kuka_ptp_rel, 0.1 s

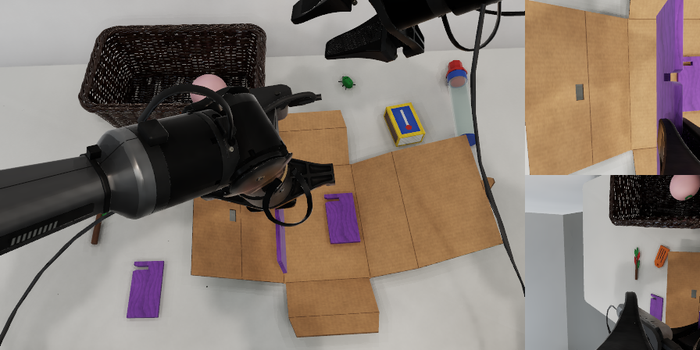R joints 18 97 -84 53 60 3, 366 -39 303, 21 79 -58, 0 -59 -80, 56. L joints -53 100 -69 16 49 -65, 262 14 140, 29 -14 -95, 2 -99 15, 5. Camera 6 11 625, 50 4 -86, -1 -100 -5

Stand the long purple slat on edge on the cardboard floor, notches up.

R: GRIP(55.9)
L: PTP_REL {A1 -0.42, A2 2.86, A3 -2.01, A4 0.78, A5 0.47, A6 -0.86}
L: GRIP(0.0)
